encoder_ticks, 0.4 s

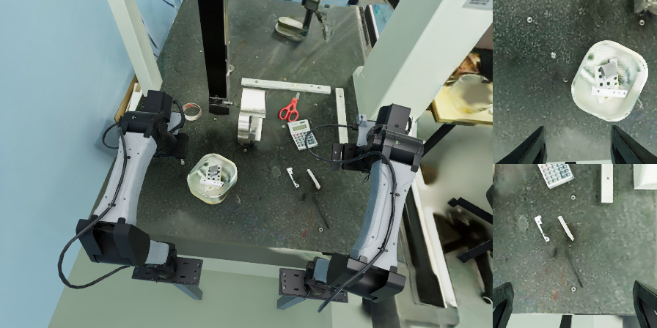R joints -13 77 97 -83 -7 -12, 278 -274 305, 46 2 -89, 1 -100 -2, 98. L joints 0 79 85 -75 2 -1, 294 225 245, 36 -4 -93, 0 -100 4, 52. Camera -147 -13 932, 52 3 -85, 10 -99 2
1902,2929,3151,1101,1969,1913,98,2052,2946,3019,1191,2072,2036,52

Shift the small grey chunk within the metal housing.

1902,2929,3151,1101,1969,1913,98,1966,3025,2957,1282,2044,1892,51
